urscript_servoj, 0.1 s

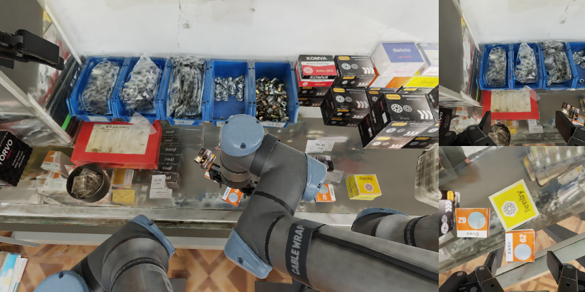R joints -28 -85 -140 -46 90 85, 280 -39 63, 0 0 -100, -40 -92 0, 71. L joints -45 -53 -111 -86 69 42, 376 321 432, 48 -3 -87, -4 -100 1, 88. Camera 58 -10 734, 48 2 -88, 3 -100 -1
servoj([-0.4968, -1.4749, -2.4367, -0.7988, 1.5724, 1.4785]) # right
rq_move(50) # right
servoj([-0.7937, -0.9207, -1.9315, -1.5014, 1.2050, 0.7385]) # left
rq_move(0) # left

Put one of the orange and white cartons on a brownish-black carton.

servoj([-0.5008, -1.5424, -2.4653, -0.7053, 1.5777, 1.4750]) # right
rq_move(51) # right
